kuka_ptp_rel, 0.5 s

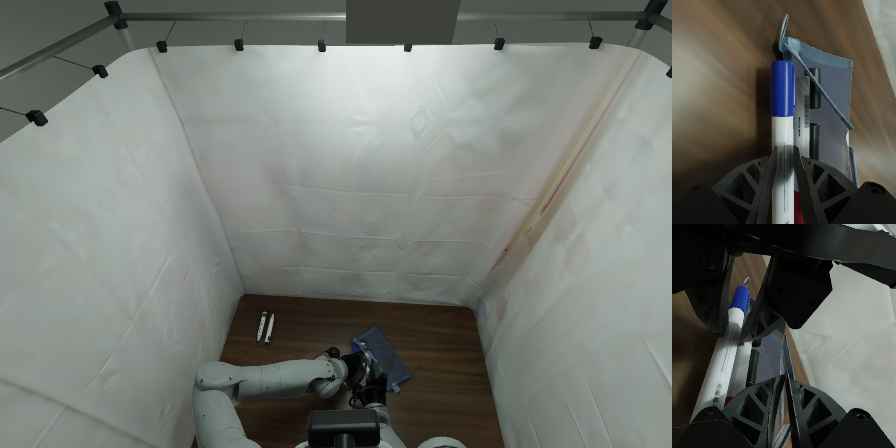R joints -118 -74 61 -107 -57 31 -18, 381 -118 61, 97 -7 -24, 20 -37 91, 6. L joints 31 -58 13 -101 -150 -24 26, 401 -74 27, 45 -51 -73, 36 -65 67, 15. Camera -64 -1 1250, 69 1 -72, -1 -100 -2

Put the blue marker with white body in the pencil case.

R: GRIP(0.0)
L: PTP_REL {A1 4.95, A2 -1.75, A3 -1.46, A4 5.43, A5 1.98, A6 1.75, A7 -11.74}
L: GRIP(27.2)
